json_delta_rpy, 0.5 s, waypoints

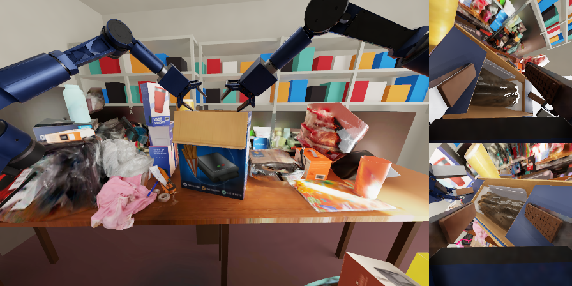R 566 -71 392, 59 56 -58, 26 -81 -52, 75. L 646 58 398, 55 -60 -57, -6 -72 69, 75. Base. Camera 2 1 401, 96 -2 -28, -2 -100 -1

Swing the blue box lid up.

{"right": {"position": {"x": -17.9, "y": -18.5, "z": 10.8}, "rotation": {"roll": -0.5, "pitch": -0.6, "yaw": 0.5}}, "left": {"position": {"x": 6.0, "y": 33.6, "z": 17.2}, "rotation": {"roll": -2.0, "pitch": 3.1, "yaw": 2.0}}}
